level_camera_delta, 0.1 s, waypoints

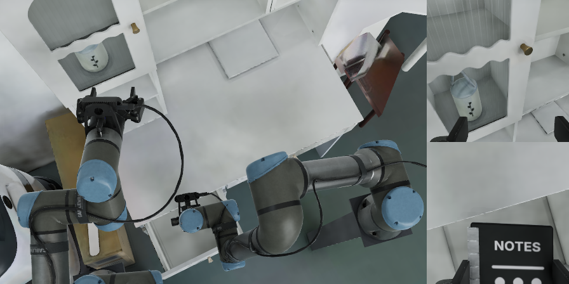R -82 1988 224, -3 99 17, 98 0 18, 81. L -236 1188 436, -1 53 85, 100 0 1, 88. Camera 2037, 0 97 25, 100 0 0

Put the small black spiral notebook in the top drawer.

R516500430501499500485 L500501500500499500499
